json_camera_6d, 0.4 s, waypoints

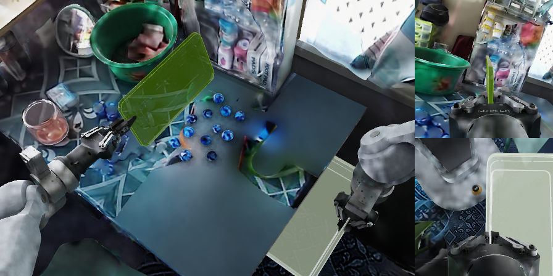R 314 216 938, -3 63 78, -79 -50 36, 5. L -174 -46 916, 64 -62 45, 73 32 -60, 11. Camera 861, -6 -51 -86
{"right": {"position": [0.314, 0.216, 0.938], "rotation": [-0.614, 0.602, -0.510, -0.789, -0.496, 0.364], "gripper": 0.005}, "left": {"position": [-0.174, -0.046, 0.916], "rotation": [-0.227, -0.717, -0.659, 0.732, 0.321, -0.601], "gripper": 0.011}}

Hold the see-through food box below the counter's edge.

{"right": {"position": [0.312, 0.214, 0.938], "rotation": [-0.614, 0.602, -0.509, -0.788, -0.499, 0.361], "gripper": 0.000}, "left": {"position": [-0.174, -0.044, 0.918], "rotation": [-0.227, -0.717, -0.659, 0.732, 0.320, -0.601], "gripper": 0.000}}
